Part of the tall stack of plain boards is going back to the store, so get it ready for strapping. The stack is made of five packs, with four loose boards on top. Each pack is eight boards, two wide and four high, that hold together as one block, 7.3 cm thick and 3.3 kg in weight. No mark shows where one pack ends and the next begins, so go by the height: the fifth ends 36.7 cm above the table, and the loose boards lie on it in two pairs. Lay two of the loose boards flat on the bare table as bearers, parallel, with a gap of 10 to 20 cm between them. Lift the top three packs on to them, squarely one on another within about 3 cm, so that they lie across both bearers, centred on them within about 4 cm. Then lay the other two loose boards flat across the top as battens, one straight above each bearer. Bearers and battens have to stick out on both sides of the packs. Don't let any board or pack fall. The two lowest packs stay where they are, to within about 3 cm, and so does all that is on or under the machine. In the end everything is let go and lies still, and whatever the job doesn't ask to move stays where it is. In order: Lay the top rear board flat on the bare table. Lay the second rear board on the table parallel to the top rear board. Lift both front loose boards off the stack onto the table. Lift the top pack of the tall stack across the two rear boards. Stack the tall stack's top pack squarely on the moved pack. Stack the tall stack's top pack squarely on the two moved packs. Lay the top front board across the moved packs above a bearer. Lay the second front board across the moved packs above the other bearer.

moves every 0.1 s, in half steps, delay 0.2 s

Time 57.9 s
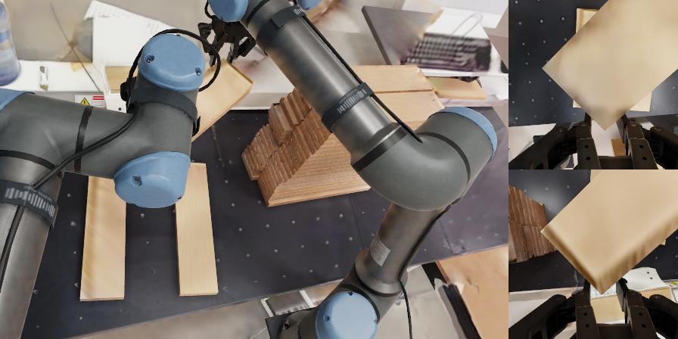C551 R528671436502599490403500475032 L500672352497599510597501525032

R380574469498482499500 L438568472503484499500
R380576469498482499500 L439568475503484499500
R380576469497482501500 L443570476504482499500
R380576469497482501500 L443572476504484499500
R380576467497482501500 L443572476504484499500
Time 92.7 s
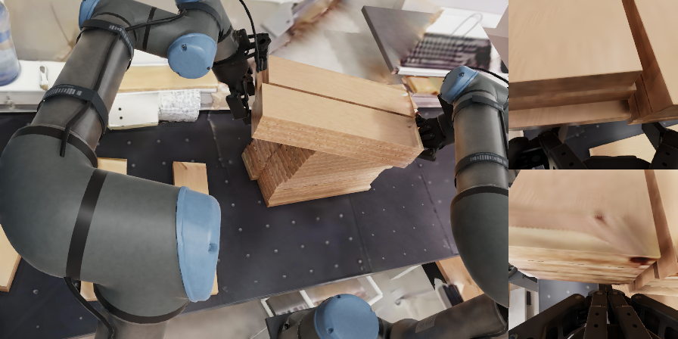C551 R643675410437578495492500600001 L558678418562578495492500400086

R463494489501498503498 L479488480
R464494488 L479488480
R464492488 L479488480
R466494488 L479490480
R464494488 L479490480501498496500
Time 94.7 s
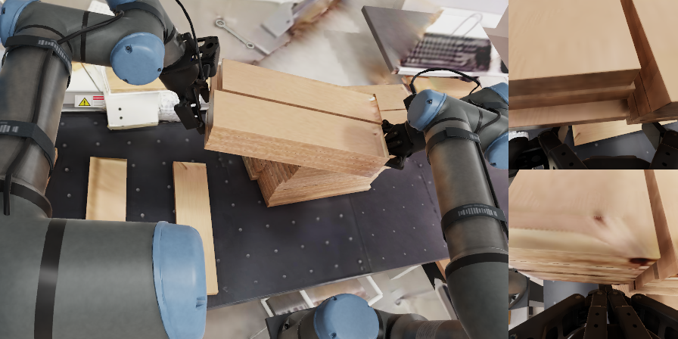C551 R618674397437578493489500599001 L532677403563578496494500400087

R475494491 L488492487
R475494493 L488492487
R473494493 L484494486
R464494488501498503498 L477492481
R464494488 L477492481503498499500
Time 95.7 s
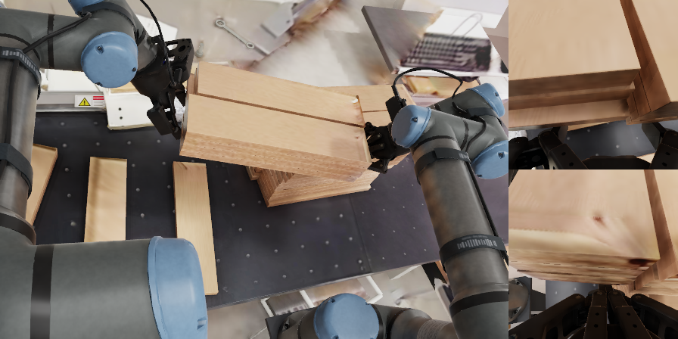C551 R606674392438578493488500599001 L520676397563578497495500400087

R475494493 L486494487
R474496491 L486496485
R464498488 L477496479
R465498486501498503498 L477496481501498498500
R464498488 L477496481
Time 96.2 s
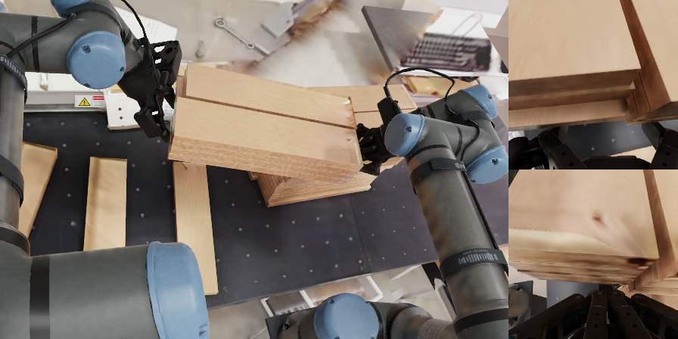C551 R601674389438578492488500599001 L515677394563578497495500400087

R466496488 L477498481
R466496488 L478498484
R465496486501498503498 L477498481
R465500486 L477500481
R467502486 L479502480502498501500
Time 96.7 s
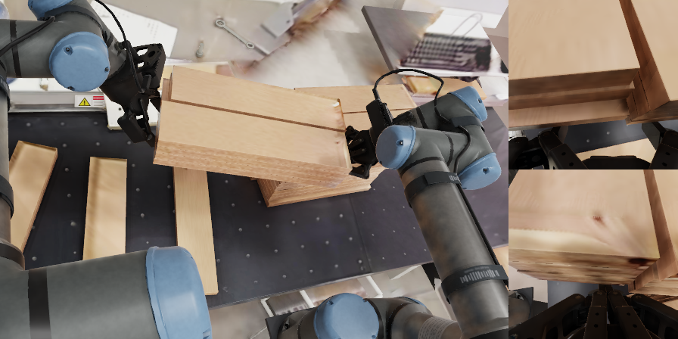C551 R594675386438578492487500599001 L508677390563577498496500400087

R469504487501496503498 L479504482
R469504487 L479504482
R467504486 L479504482
R467504486 L479506482
R472502490 L484502484
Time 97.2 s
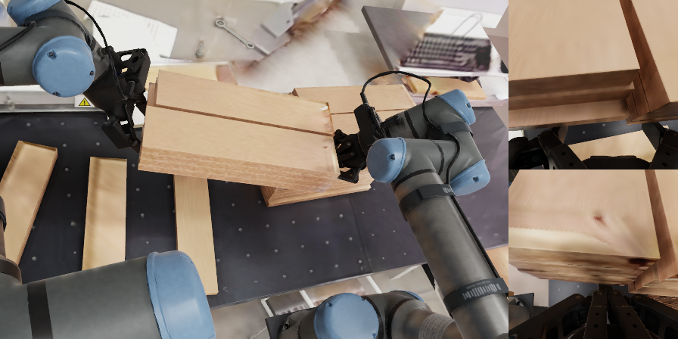C551 R588677383438578491485500599001 L502679386563578499497500400087

R474506491 L486506485501498498500
R475510491 L486510485
R472514488501496503498 L484516484
R474514489 L483520477
R474514489 L484514486
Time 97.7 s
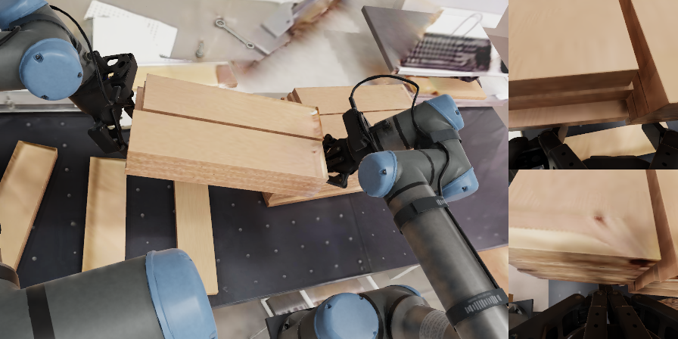C551 R583680381438578491485500599001 L497682383563578499498500400087

R479510493 L489510488
R481512493 L493514489500498500500
R482516496 L495518490
R479522493 L492524487
R481522493501496503498 L491522489
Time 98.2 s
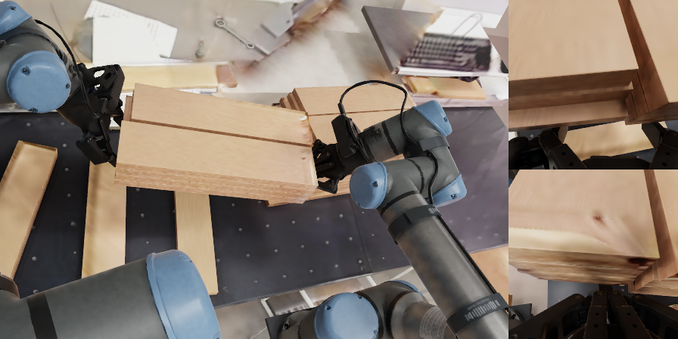C551 R580684379438578490484500599001 L494687380563578499499500400087

R481522493 L491524489
R481522493 L491524489501498498500
R483516494 L493518491
R487518495 L496520492
R488520498 L498522495
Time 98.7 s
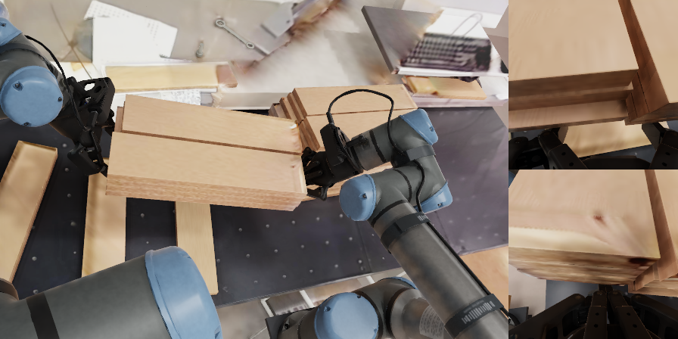C551 R576690377438578489483500599001 L490693378563577500500500400087

R486526497 L496528492
R484526499499496502498 L496528494
R484526497 L496530494500498500500
R486526497 L498530495
R484524497 L496530492
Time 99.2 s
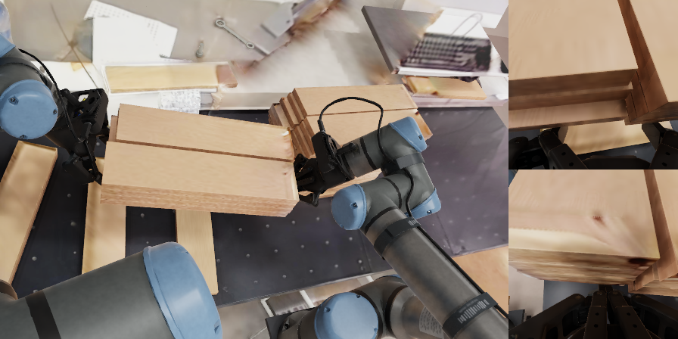C551 R575697377438578488482500598001 L489699377563578500500500400087

R486526497 L496528492
R488516498 L499520496
R490516499 L499520496
R487516502 L499522497501498498500
R485526499501496503499 L496530494
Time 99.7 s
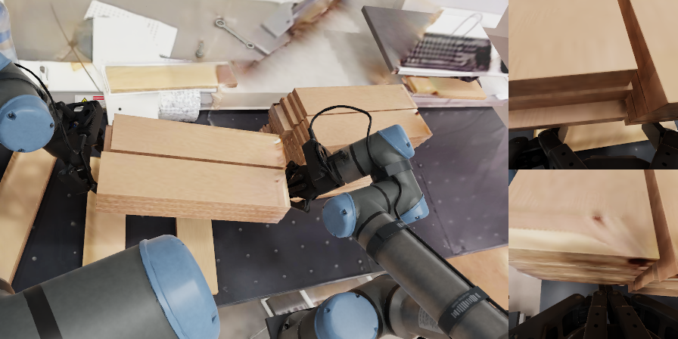C551 R573702376438577488482500598001 L487705375563578501501500400087

R485526501 L497530497
R485526499 L497530497
R485526499 L497530497
R485526499 L498530495
R485526499 L497530497
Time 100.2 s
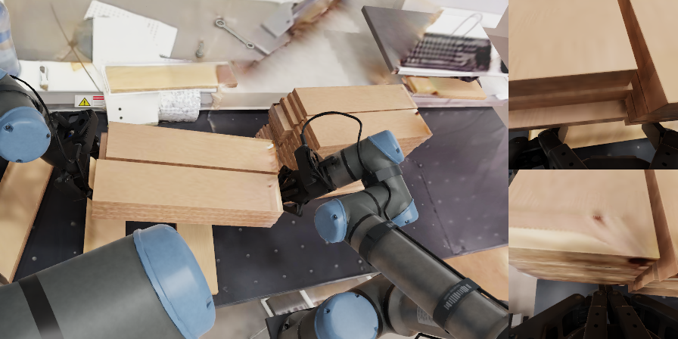C551 R571710376438577488480500598001 L485712375563578502502500400087

R487516500 L499520497
R487516500 L499520497501498498500
R487518502 L499522497
R485526501 L497530497
R485526501501496503499 L496528499
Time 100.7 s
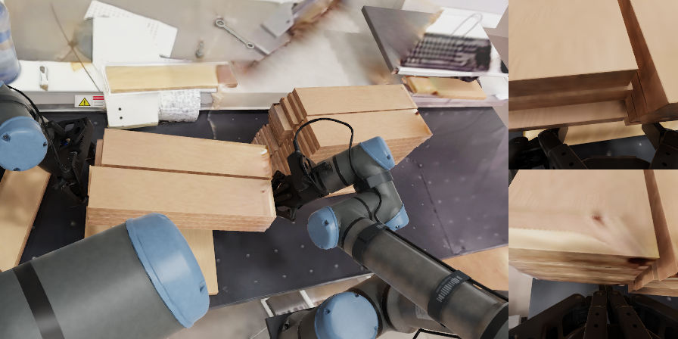C551 R569715376438577488480500598001 L483718374563578502503500400087

R485526499 L497530497
R485526499 L495530496
R485524501 L495532496
R485526501 L494530498500498500500
R487516500 L499520497
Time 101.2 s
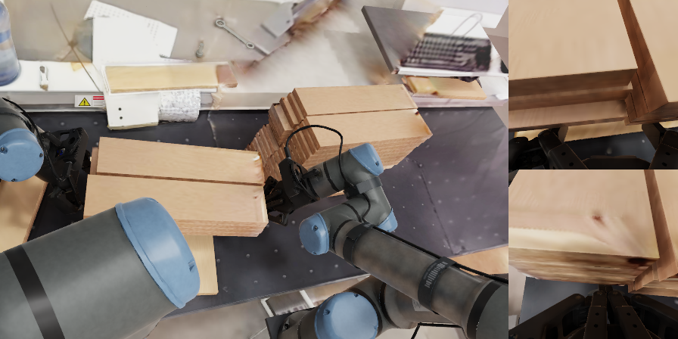C551 R567722376438577487479500598001 L481725373563577502503500400087

R487516500 L499518497
R487516502 L499522497
R485526501 L498532499
R485526501 L499532497
R485526501502496501499 L497530497
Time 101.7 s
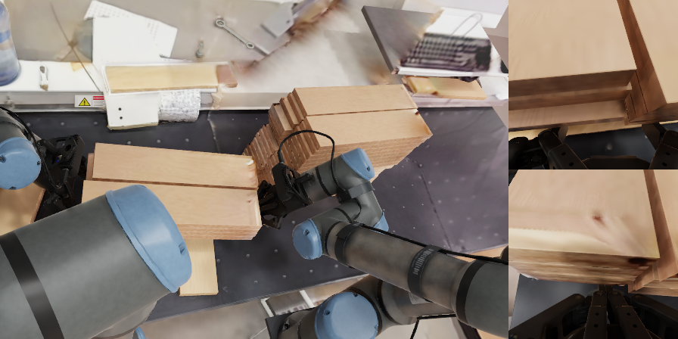C551 R566728376438577487479500598001 L479730373563578503504501400087

R485526501 L497530497
R485526501 L497532497
R487526502 L497532497
R489516502 L499520497
R489516501 L501520498499498497500
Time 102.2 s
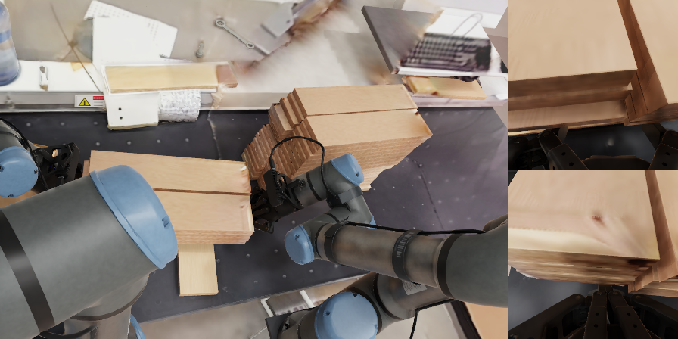C551 R564735376439578486478500598001 L477738373563578503504501400087

R489520501 L501524498
R489528501 L501532498
R489528501 L500532500
R489526501 L502530501
R489524501 L501528498
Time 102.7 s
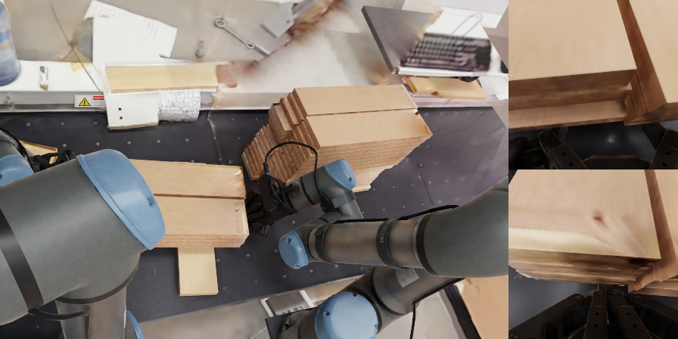C551 R562741377439578487478500598001 L476744373563578503505500400087

R489520501 L503524499
R489516501 L503522499
R491514501 L503520499
R491508501 L503512499
R497504501 L499508497
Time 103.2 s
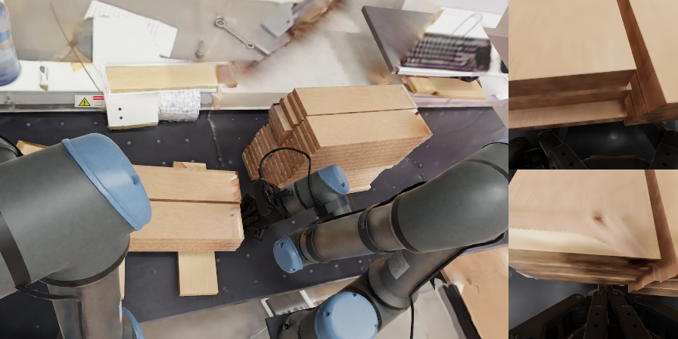C551 R562747377439578486478500598001 L475749373563578503505500400087

R504502501 L494504498
R508502503 L492506497
R508504501 L492504499
R506502502 L494504500
L496502501
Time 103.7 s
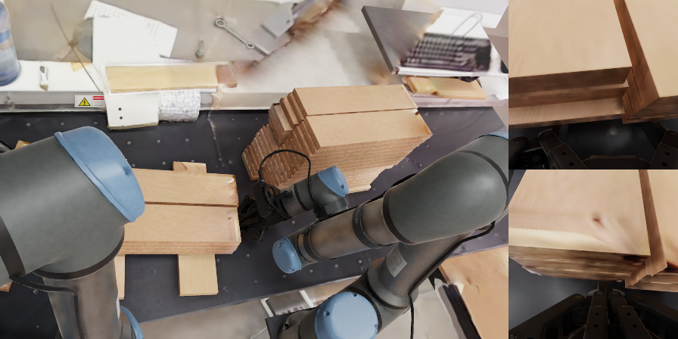C551 R563749377438578486478499597001 L474751372563577503505500400086

R501500503 L496502499
R502500501 L496500499
R500500500 L496498499
R503500499
R504502499 L497498501
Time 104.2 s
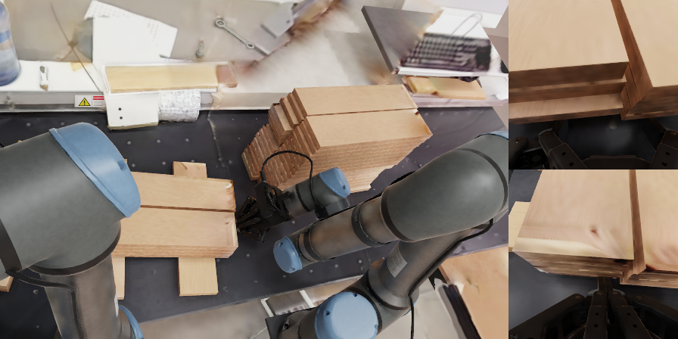C551 R564749377438577487478499597001 L473752372563577503505500400086

R504502499
L497498501
R503502499 L498500499
hold
R502502501 L498500499
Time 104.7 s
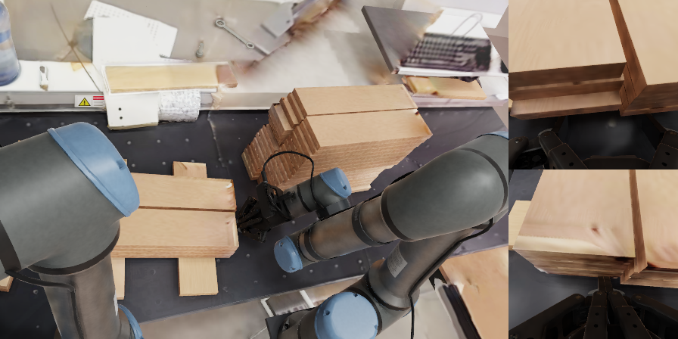C551 R564749377438577487478499597001 L472752372563577503505500400086

R502502501498500499498 L498500499499500502500
hold
R502502501 L498500499
R502502501
L498500499
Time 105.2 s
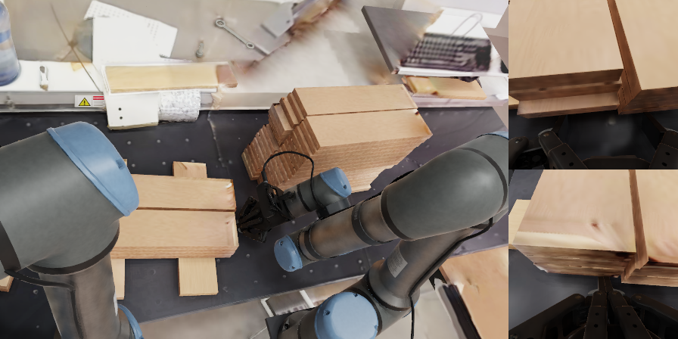C551 R565750377438577486478500597001 L471752372563578503505500400086

L501500498
hold
R498500499
R496500499 L502500501
R496500501
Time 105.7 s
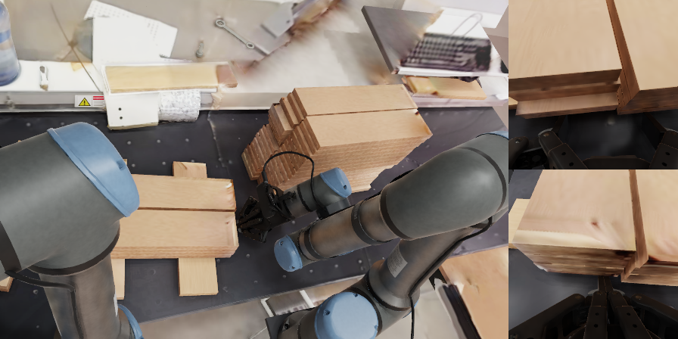C551 R565750377438577486477500597001 L471752371563578503505500400086

hold
hold
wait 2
R512500502 L492500499
R526500505 L482500498
R526492505 L480492497
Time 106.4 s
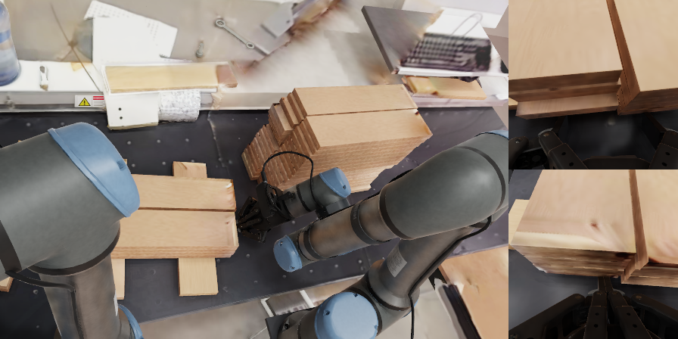C551 R565750377438577486478500597001 L472752371563578503505500400086

R514482503 L486484497501500503500
R506462502 L491464497500500506500
R508448503 L488448498499500508500
R514420503 L485424499498498512500
R516404501501502498498 L485410501499498515500
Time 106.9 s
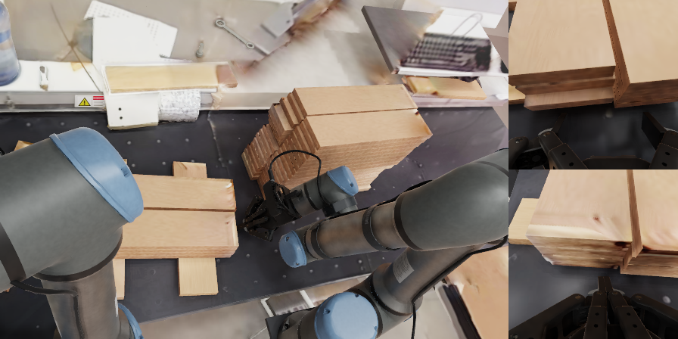C551 R569745378438577486478500597001 L468747371561579503505500400086

R523384493501508496514 L499408504500490519500
R529380485502514494500 L514418509499484521500
R546376484503518492507 L545432516497476520493
R558378492503516492500 L562442522495474520493
R577382510503510491500 L586448526497474516491
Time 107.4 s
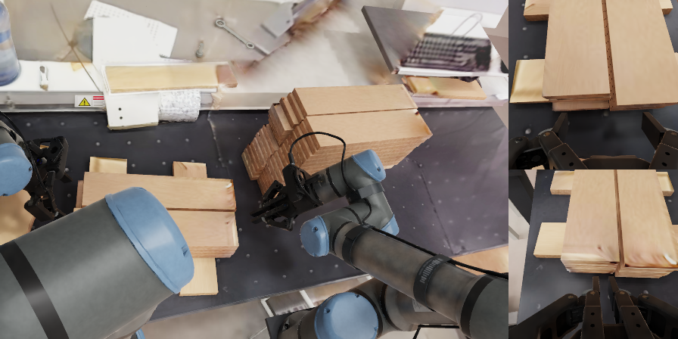C551 R575721376440579490484500599016 L469728372549587507514500401086

R587386524503504491500 L595448526497476516500
R600392541502498488508 L605446528497478514495
R603396551502494488508 L608444529495478513500
R607404563502490488510 L612442530496480511495
R607410569501486490500 L615442529497482509500
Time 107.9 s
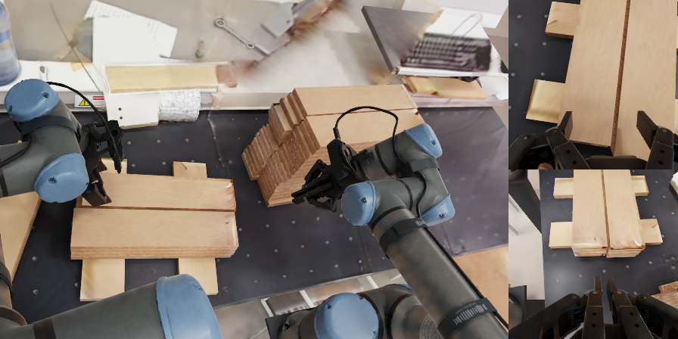C551 R594695381447584493487500599016 L491716378536592513533500405075

R610418579501482490506 L617442528497482509500
R609424582502480488500 L619444529495480509500
R608434592505478487507 L621446529495480509495
R606440598505474487500 L622446532495478509495
R602454608504470489506 L625448531495478509493
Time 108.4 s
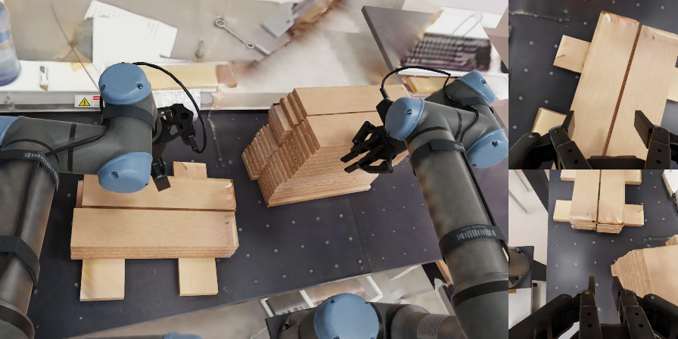C551 R618677399456589488474500597023 L518703385527595514547500412072

R600462615505468487500 L627446531495476509500
R593478623506464487507 L625450531493474508495
R591484629507462486500 L625450531493472508500
R585496633506460487507 L625452531493470508495
R582500636509460486500 L626452529494470506500
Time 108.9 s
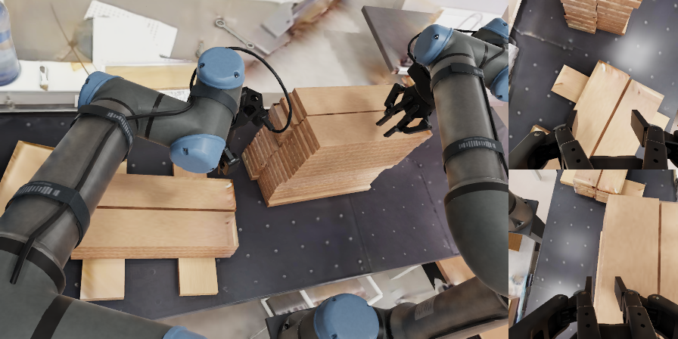C551 R640669425468593482450499586033 L546691392518597515563500422063

R577506637510458489507 L624452528494470506495
R575506638510458489500 L624452528494470504500
R577506639510458489508 L624452528494470504494
R577504639512458489500 L624452528494470504500
R574504627512462489508 L616458525496470505495
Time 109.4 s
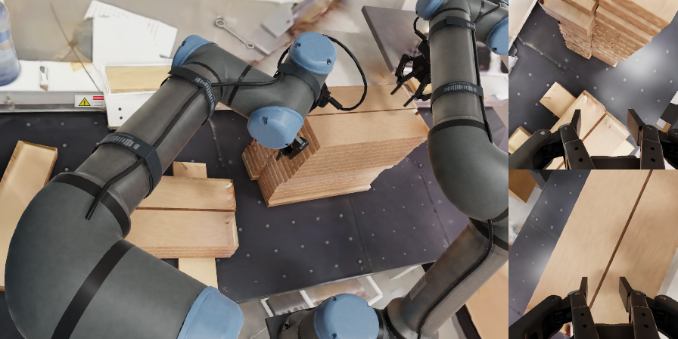C551 R657669456484597482425500566040 L574679398511598514579500439057

R569506619511464491500 L610462525497472503500
R556514594508472494505 L588482520497478501500
R546522575508476496500 L574494519497482501500
R526528541505488498500 L544514513497490501500
R516528522503492499500 L528520512499494502500
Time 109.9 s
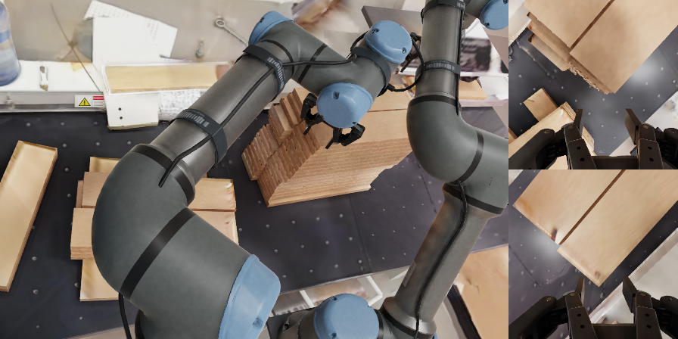C551 R671671480493599487411500545049 L596672403507599513589500455052

R505518504 L507518505
R504506501 L503510503
hold
hold
hold
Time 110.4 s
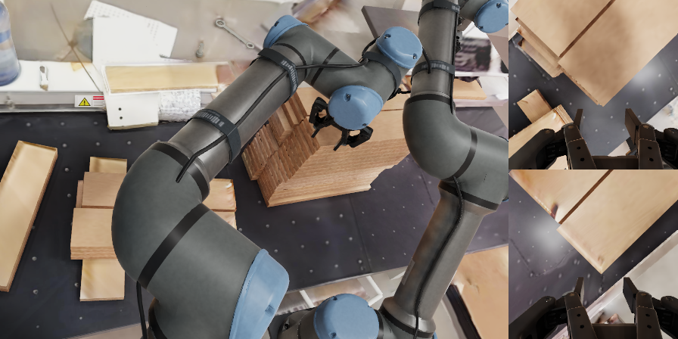C551 R673675483494599488409500542049 L600674404505599513591500458052

R502506501 L499508502
R503512499 L499514502
R501528496 L501530503
R500538494 L503540503
R496544488 L506544508
R494540485 L508540513
R493524483 L507526515
R492510487 L507514515
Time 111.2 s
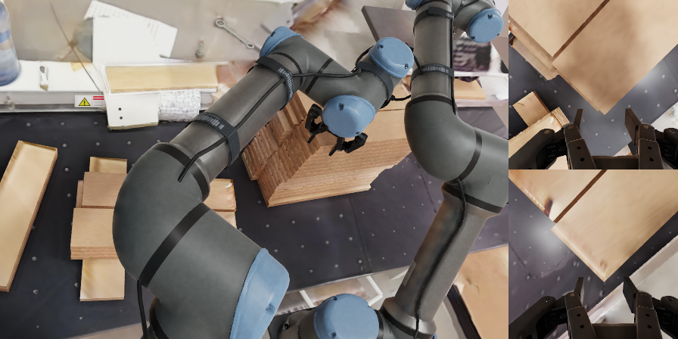C551 R673683481494599488409500542049 L601682406505599513591500458052

R492500487 L506504515
R491500489 L506502515
R494498485501502498500 L499500508
R496498486501504498500 L494500504500502500500
R498498474501508498500 L485500499500506500500
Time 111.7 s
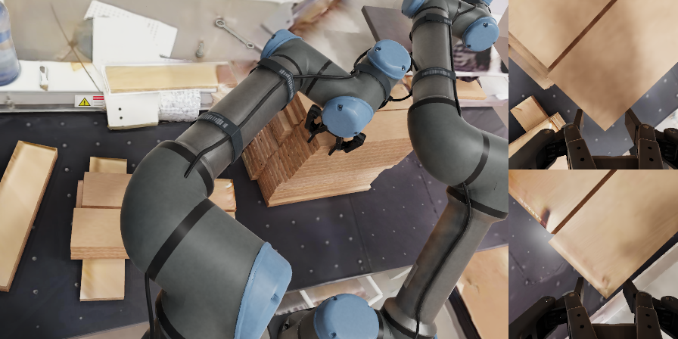C551 R672685479494599488409500542049 L602684409505599513591501458052

R500498468500510500500 L477498498501510498500
R501498456499514502500 L470496496501512498500
R501498454499516502500 L468496493501514498500
R499498447500516500500 L467496493500516500500
R499498447500516500500 L466496495500518500500
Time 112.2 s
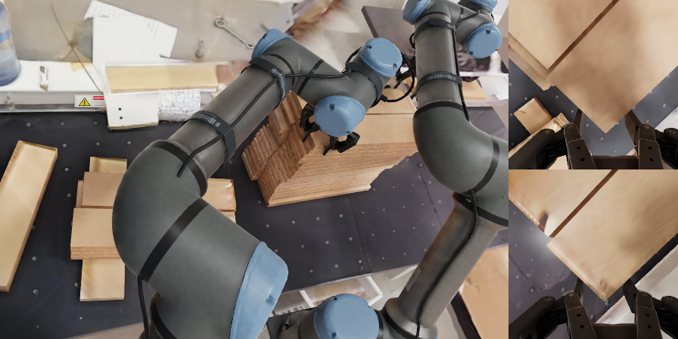C551 R672685471493599489413500549050 L597684408507599512587500451052

R499498447500516500500 L466496495500518500500
R499498447500518500500 L468496495500516500500
R497498446500516500500 L468496495500516500500
R497498446500516500500 L470494496501516498500
R496500446499516502500 L470494496501516498500
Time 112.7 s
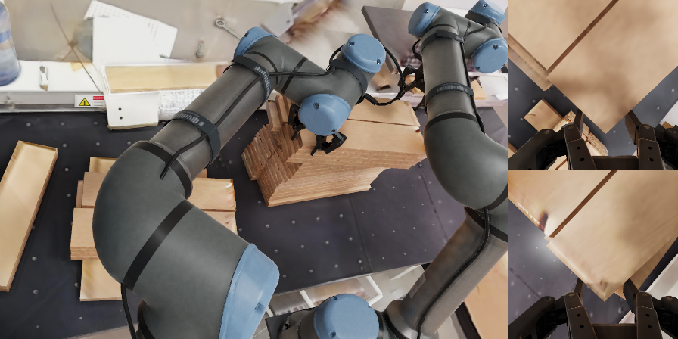C551 R672684460493599490420500560050 L590684407508599511580500440052

R496500446500518500500 L470494494501516498500
R496500452500516500500 L474496495500514500500
R495498458500512500500 L478496497500512500500
R497498472499508502500 L485496499502508501500
R496500475499506502500 L488498498500506500500
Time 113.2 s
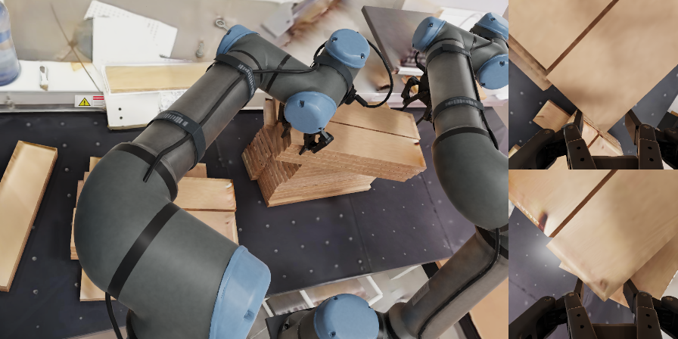C551 R672684449492599491428500569050 L584684406510599510573500431052

R498500489 L494498498
R498500493 L496498499
L501496498
L501496498
L500496500
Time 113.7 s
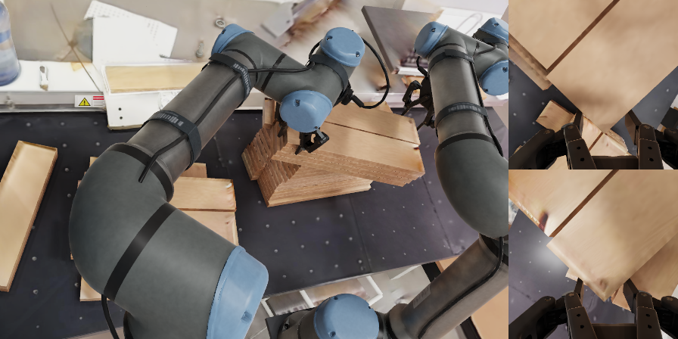C551 R671684446491599491429500571050 L582684406510599509571500429052

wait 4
R504492506 L494502494500500500534
R512486513 L489504490502502501534
R518464510497506501500 L482482492503504497534
R520450505494510504500 L480458497506506496522
R514444484490524511460 L478448520508512490509
R511456468488532517460 L481460536513520488500
